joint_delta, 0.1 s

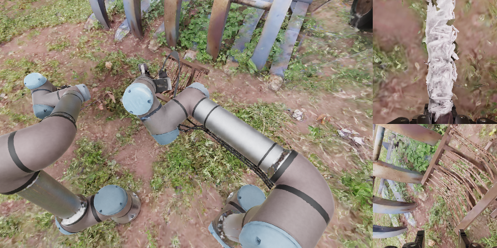R joints 135 -97 101 -141 -120 -68, 410 124 488, 80 10 -60, -58 -13 -80, 45. L joints 112 -78 107 -126 -93 79, 474 606 163, 13 -1 -99, 83 55 11, 23. Camera -145 -40 1075, 51 2 -86, 0 -100 -2

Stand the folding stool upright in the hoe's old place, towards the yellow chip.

R500500500500500500499 L447592554353502477477
